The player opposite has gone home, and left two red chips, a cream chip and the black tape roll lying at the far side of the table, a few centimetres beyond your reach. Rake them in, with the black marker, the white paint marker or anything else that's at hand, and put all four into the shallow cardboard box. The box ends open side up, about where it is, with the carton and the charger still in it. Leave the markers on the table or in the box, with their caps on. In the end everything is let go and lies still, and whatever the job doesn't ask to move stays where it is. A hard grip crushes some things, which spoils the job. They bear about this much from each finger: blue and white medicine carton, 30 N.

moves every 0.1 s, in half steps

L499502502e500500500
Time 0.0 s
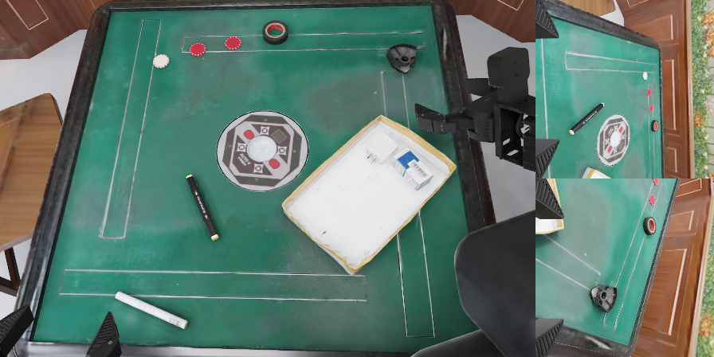C565 R567685376464559572589500545108e623677268 L425654275508557582600500490108e469658174

L498508508e501502503
L496516518500496500500e503504504
L495524529502494501500e504508506
L498532537503494499500e505510509
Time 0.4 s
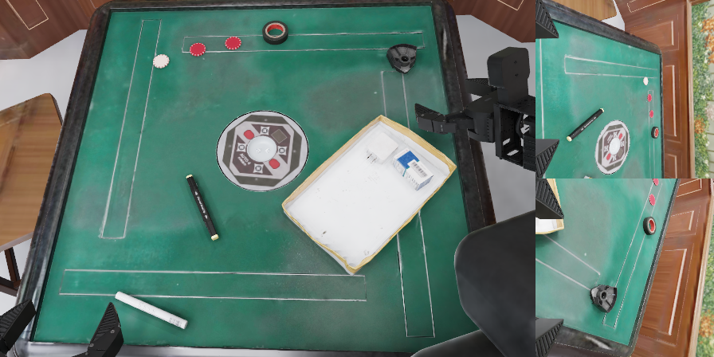C565 R567685376464559572589500545108e623677268 L423658279504557582600501494108e469659174

L501538545503494499500e506512511
L503544550503492499500e506514511
L507550556503490499500e507516514
L512554559501490498500e507516514
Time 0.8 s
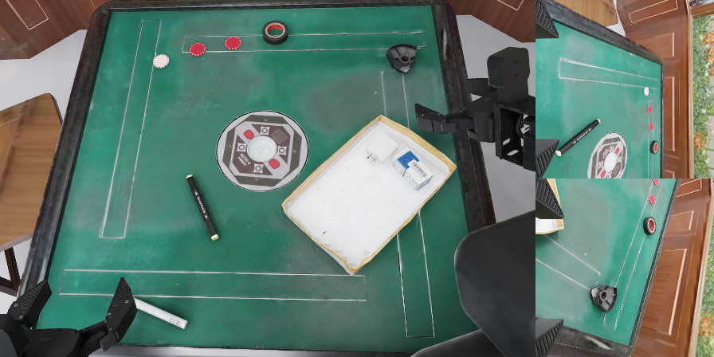C565 R567685376464559572589500545108e623677268 L422667289497556583600501502108e470661177

L520554562502490496500e508518517
L523556564502488496500e510518516
L529558565501488498500e514518518
L536558561501488498500e515520516
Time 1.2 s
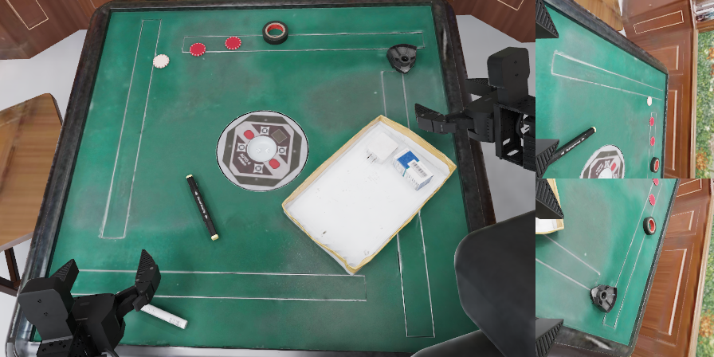C565 R567685376464559572589500545108e623677268 L425678301489555583599501513108e472665180

L545556559502488496500e517518517
L549554556502486496500e517518517
L553552551499486497500e516518518
L560550546497488496500e516518518
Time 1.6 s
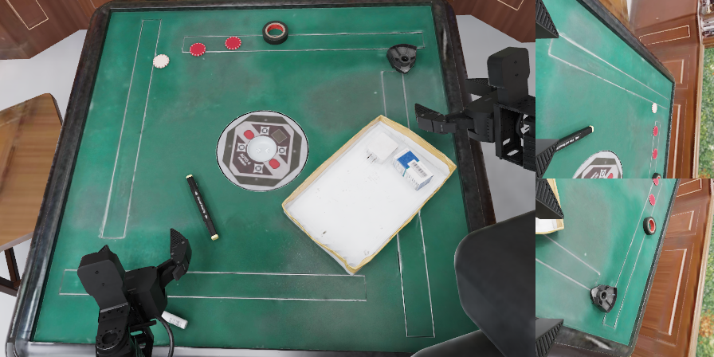C565 R567685376464559572589500545108e623677268 L432688310480555581597500523108e475668183

L565544541497490496500e516516518
L565540537497490496500e517516517
L565534530497490496500e517514515
L564530523497490496500e516512512
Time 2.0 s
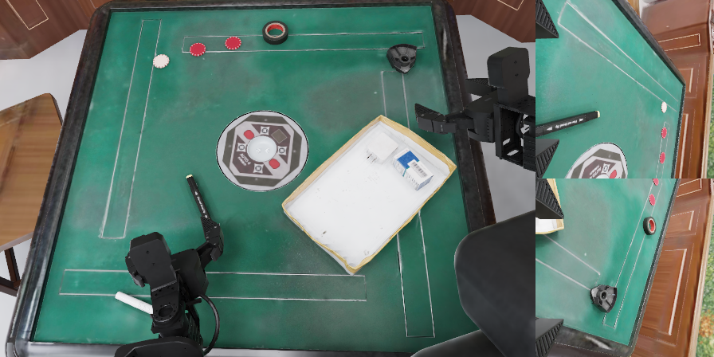C565 R567685376464559572589500545108e623677268 L443697316474558577595500532108e478671186

L562526518497490496500e515510511
L559522514497492496500e515510511
L552518511496494498500e513508510
L545514508496496498500e509508509
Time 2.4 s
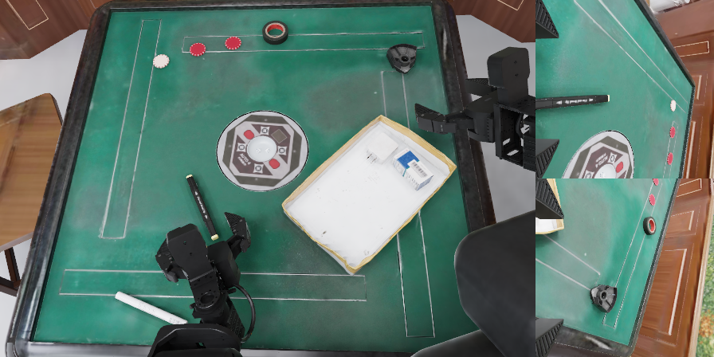C565 R567685376464559572589500545108e623677268 L454702319468561573592500540108e481673188

L537508506498496499500e507506508
L527506504e506504505
L521502503e505502504
L508502502e501502503
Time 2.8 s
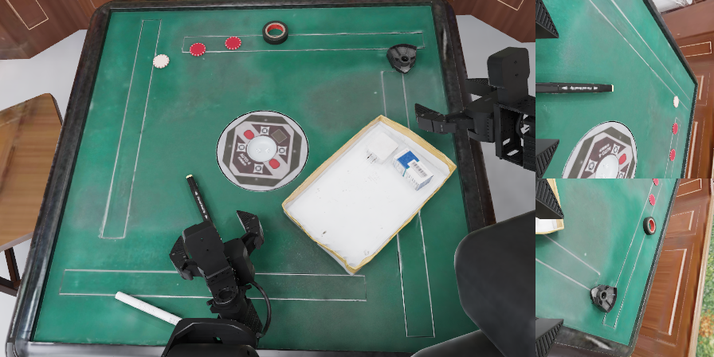C565 R567685376464559572589500545108e623677268 L458703320468561572591500541108e482673189

hold
hold
hold
hold
L501508498498498499460
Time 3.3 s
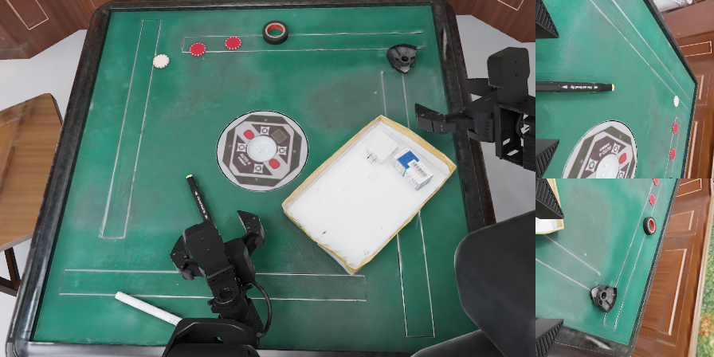C565 R567685376464559572589500545108e623677268 L458703320467561572591500541106e482673189

L499512497498500499460
L500514500500500500460
L498514499500500500460e478490490
L504516497498502499460e476490491
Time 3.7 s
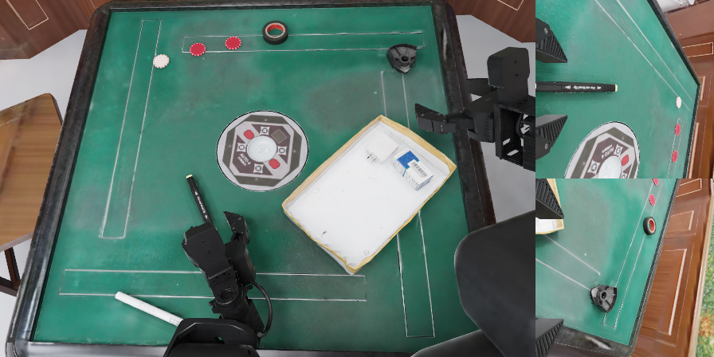C565 R567685376464559572589500545108e623677268 L458705320467561572591500541056e480673188

L499514497500502500467
L502512496500500500480
L502512496498500499492
L501510498
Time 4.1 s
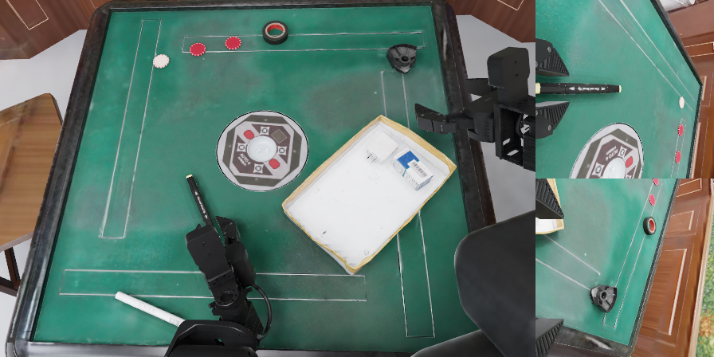C565 R567685376464559572589500545108e623677268 L458707319468561572591500541031e479672187

L501508498e485494495
L501508498e483492494
L501510498
L501508498
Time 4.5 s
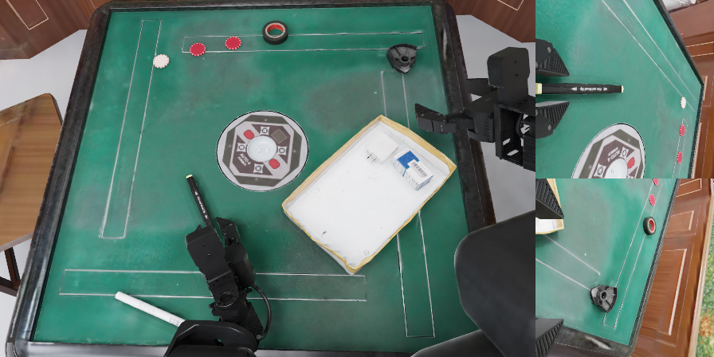C565 R567685376464559572589500545108e623677268 L458708319468561572591500541031e477671187

L501506498
L501506498
L503508499
L503508499
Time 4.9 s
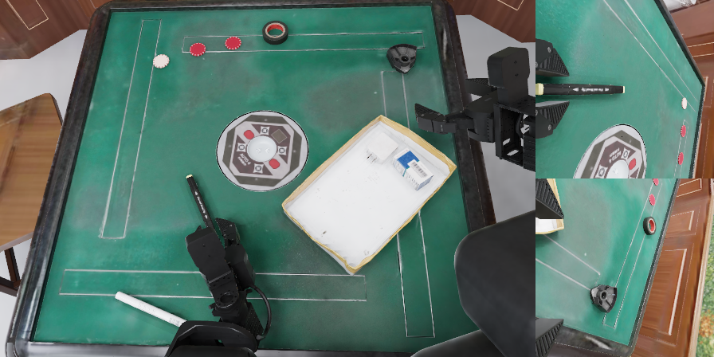C565 R567685376464559572589500545108e623677268 L458709319467561572591500541031e477671187

L503508499
L501506498
L501508498
L501510498
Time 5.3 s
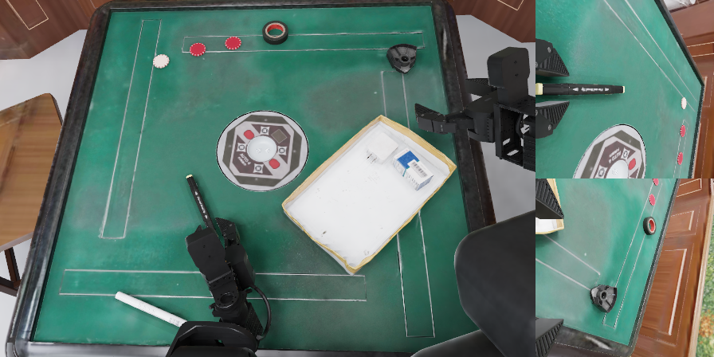C565 R567685376464559572589500545108e623677268 L458710319467561572591500541031e477671187

L504510497
L504510495498502499470
L504510495498502499470
L504510495498502499479
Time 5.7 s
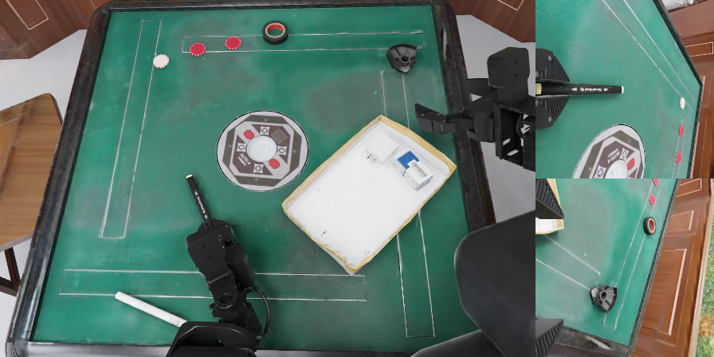C565 R567685376464559572589500545108e623677268 L457709320467560573591500541015e477671186

L504510495496500498486
L504510495496500498486
L504510495498502499486
L504510495
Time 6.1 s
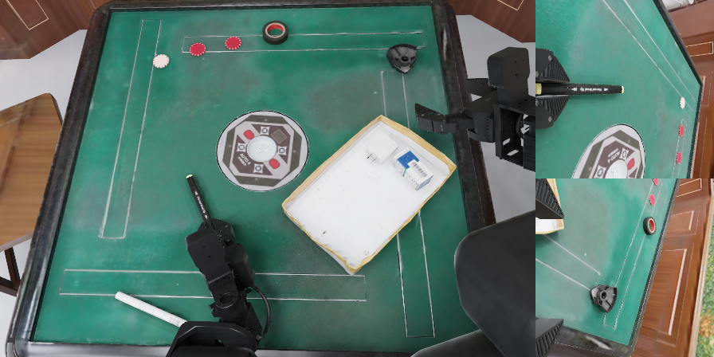C565 R567685376464559572589500545108e623677268 L457709320467560573591500541015e477671186

L503510495
L503510495
L503510495
L503510495
L503510495
L503510495
L503510495
L503510495
L503510495
L503510495
L503510495
L503510495
L501498498
L500486500
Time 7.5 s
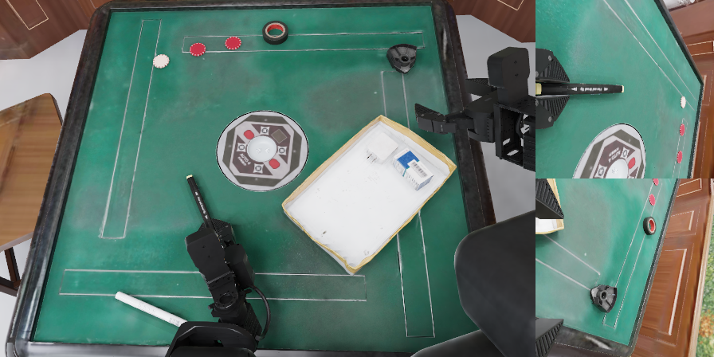C565 R567685376464559572589500545108e623677268 L458710320468561573591500541015e476671186

L498480504
L493474514
L488468521
L484462525
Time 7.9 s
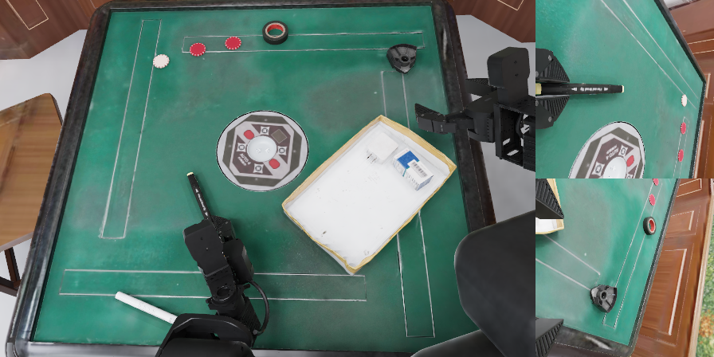C565 R567685376464559572589500545108e623677268 L458708320469563571592500540015e476672189

L484462525
L484464525
L485466522
L489476515
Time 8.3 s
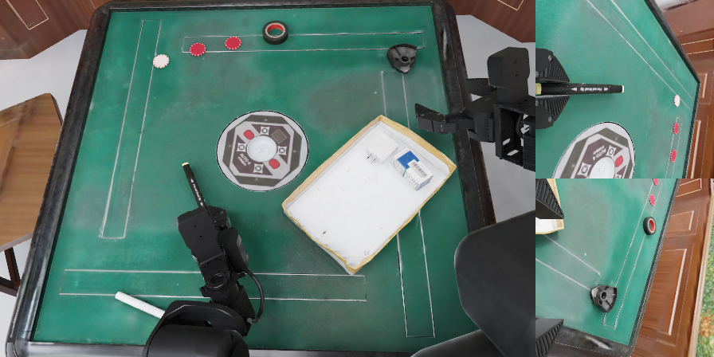C565 R567685376464559572589500545108e623677268 L456703324469563572592500540015e475675195

L491484509
L496488505
L496488505
L496490505
L495490506
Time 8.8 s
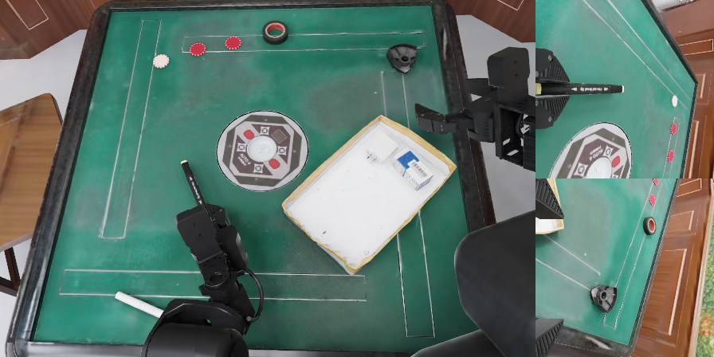C565 R567685376464559572589500545108e623677268 L456702325469562572592500540015e475675195

L496492505
L497494501
L497496501
hold
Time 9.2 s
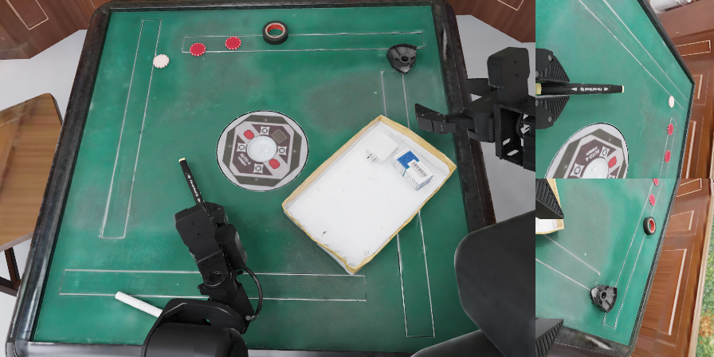C565 R567685376464559572589500545108e623677268 L455701325468561572591500540015e475675196

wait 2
L502502505e501504507
L510508522501502498490e502508519
L523514546502508496490e503514537
L535518572505514494490e501520554
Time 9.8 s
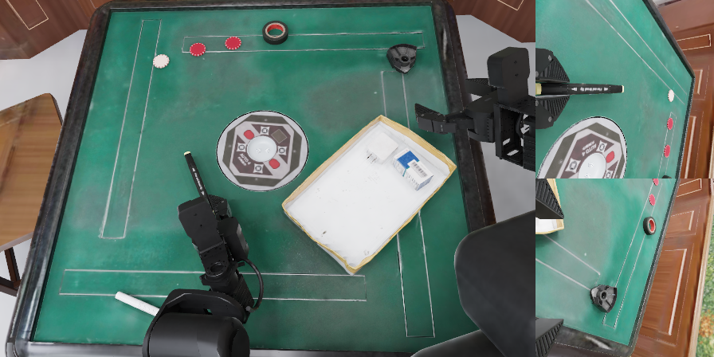C565 R567685376464559572589500545108e623677268 L457703331472561574593498537015e475677201

L549518594507518494490e500522571
L565518612509522495490e500520586
L582514627508528497490e499518601
L598510636506534501490e499510616
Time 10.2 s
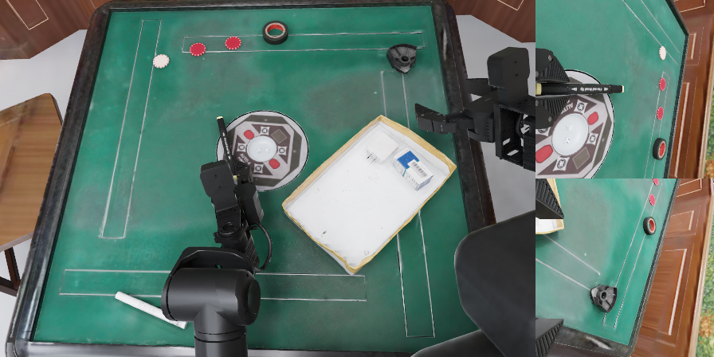C565 R567685376464559572589500545108e623677268 L470706354486557581598495520015e475680218

L613500645508540506490e498502627
L622494645507544512490e499490634
L627488639504548520490e497476640
L625484629503550528490e498462642
